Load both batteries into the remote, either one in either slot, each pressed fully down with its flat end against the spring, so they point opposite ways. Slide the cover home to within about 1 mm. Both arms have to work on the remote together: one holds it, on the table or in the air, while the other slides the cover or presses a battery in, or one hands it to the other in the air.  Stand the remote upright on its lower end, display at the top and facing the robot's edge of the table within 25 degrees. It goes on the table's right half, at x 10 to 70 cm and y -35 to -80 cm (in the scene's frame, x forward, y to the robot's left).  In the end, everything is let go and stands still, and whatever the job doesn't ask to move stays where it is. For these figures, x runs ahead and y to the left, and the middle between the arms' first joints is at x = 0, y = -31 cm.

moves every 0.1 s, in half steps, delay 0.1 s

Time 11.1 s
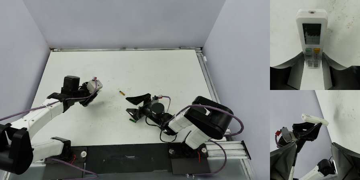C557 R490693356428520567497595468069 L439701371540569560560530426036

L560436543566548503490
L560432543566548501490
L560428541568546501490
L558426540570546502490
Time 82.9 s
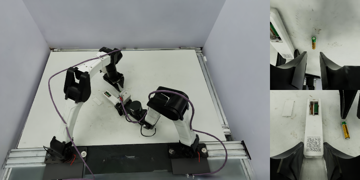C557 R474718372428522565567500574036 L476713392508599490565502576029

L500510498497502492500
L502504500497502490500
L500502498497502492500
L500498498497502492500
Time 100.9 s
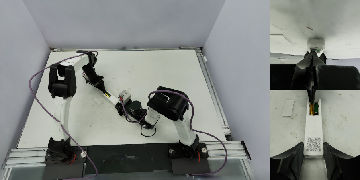C557 R474718371427522565567500575036 L454718385533589469566502575000

L509534495507504513500
L497534508510504515500
L493534509510504517500
L497524510510502515500
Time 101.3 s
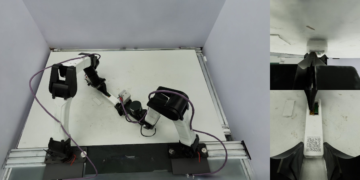C557 R474718371427522565567500575036 L456718384533589469565502576000

L499514508511502511500
L503504508511502509500
L505494507509502507500
L505496507509502507500
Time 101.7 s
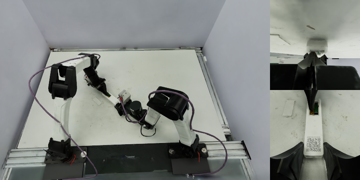C557 R474718371427522565567500575036 L456718384533589470565502576000

L505496507509502507500
L505496509509502507500
L505496509509502507500
L505496509509502507500
L505496509510502505500
L503496506508502503500
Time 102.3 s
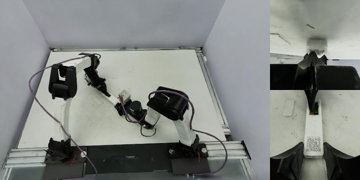C557 R474718371427522565567500575036 L456718384530591471566502575000

L503498506
L501498506
L502498504
L502498504
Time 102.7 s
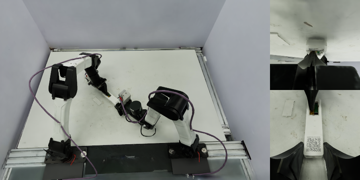C557 R474718372428522565567500574036 L456718384529592472566502575000

L500476502
L500454500500500500500
L498428500
L496404498502500502500
L480408482509500513500
L464422464516500524500
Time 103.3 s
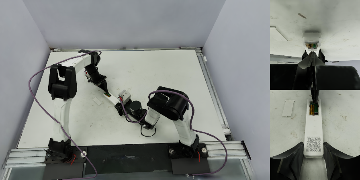C557 R474718372428522565567500574036 L456711387528593478566498575000

L451450452521500532528
L445476454522498537528
L441498468526498539540
L440510477530498541522
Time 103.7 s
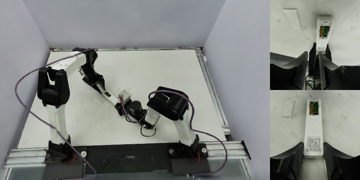C557 R474718372428522565567500574036 L450704380514598489566499575031

L443522484530498539516
L449524488528498535500
L458524497525498529500
L469526505516498520500
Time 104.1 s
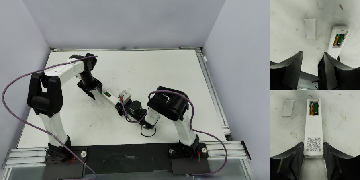C557 R474718372428522565567500574036 L443707375497600502566500575046

L481526510511498513500
L487524509505500507500
L492522503
L492522499
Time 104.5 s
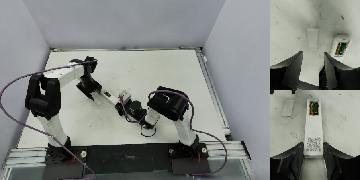C557 R474718372428522565567500574036 L441711376494600508566498575046

L492522497
L492522495497500506500
L492520495495500506500
L493516493495500506500
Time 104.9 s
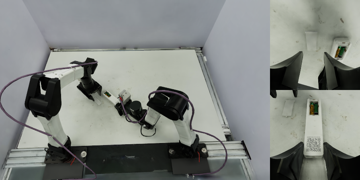C557 R474718372428522565567500574036 L441713377494599509566497575046

L493512493493502505500
L491512491493502505500
L491512489491502505500
L491512489491502505500
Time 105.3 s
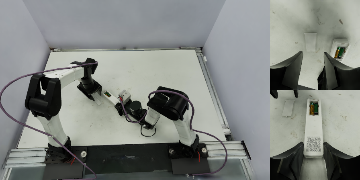C557 R474718372428522565567500574036 L441713377493599510565497576046

L493512489492502503500
L493510489492502503500
L495506491494502501500
L497502494
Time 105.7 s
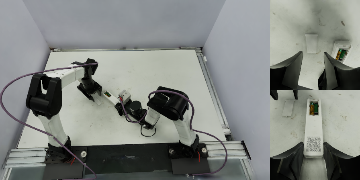C557 R474718372428522565567500574036 L441714377492599508565499576046

L496498496
L498498498
hold
hold
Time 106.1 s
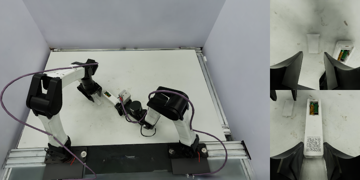C557 R474718372428522565567500574036 L441715376492599507566500575046

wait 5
L502510502
L500520502
L500526502
L500532500
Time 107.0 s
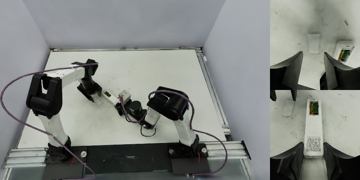C557 R474718372428522565567500574036 L441715376492599507566500575046

L500530500
L502528502
L502526502
L502528502
